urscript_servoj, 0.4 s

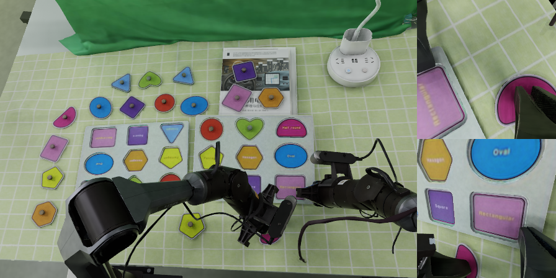R joints 24 87 -27 55 19 -29, 227 -137 24, 25 40 -88, 10 -92 -39, 1. L joints -53 110 -57 -39 37 97, 144 -45 18, -22 -43 -88, -88 48 -1, 12. Camera 1 -5 837, 41 13 -90, 6 -99 -12
servoj([0.4159, 1.5106, -0.4766, 0.9523, 0.3303, -0.5089]) # right
rq_move(253) # right
servoj([-0.9260, 1.9159, -0.9984, -0.6821, 0.6531, 1.6880]) # left
rq_move(224) # left

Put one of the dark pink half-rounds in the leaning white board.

servoj([0.4147, 1.5145, -0.4754, 0.9332, 0.3299, -0.4951]) # right
rq_move(250) # right
servoj([-0.8879, 1.8411, -1.0095, -0.5252, 0.7364, 1.4032]) # left
rq_move(235) # left
